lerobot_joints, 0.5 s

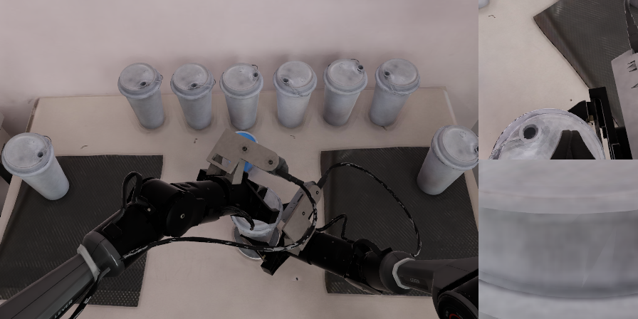R joints 25 104 -34 -39 -46 16, 321 -28 75, 52 77 -37, 82 -57 -2, 70. L joints -40 92 -73 -19 33 7, 324 -30 197, 40 -55 -74, -62 -75 22, 0. Camera -2 -14 848, 52 2 -86, -1 -100 -3
{"right_j1.pos": 24.8, "right_j2.pos": 104.3, "right_j3.pos": -33.6, "right_j4.pos": -39.4, "right_j5.pos": -46.4, "right_j6.pos": 15.7, "right_grip.pos": 74, "left_j1.pos": -39.6, "left_j2.pos": 91.9, "left_j3.pos": -73.3, "left_j4.pos": -19.4, "left_j5.pos": 32.5, "left_j6.pos": 6.9, "left_grip.pos": 0}

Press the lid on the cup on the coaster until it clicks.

{"right_j1.pos": 24.9, "right_j2.pos": 104.4, "right_j3.pos": -33.2, "right_j4.pos": -39.1, "right_j5.pos": -46.1, "right_j6.pos": 15.3, "right_grip.pos": 100, "left_j1.pos": -39.6, "left_j2.pos": 91.9, "left_j3.pos": -73.1, "left_j4.pos": -19.5, "left_j5.pos": 32.2, "left_j6.pos": 7.1, "left_grip.pos": 58}
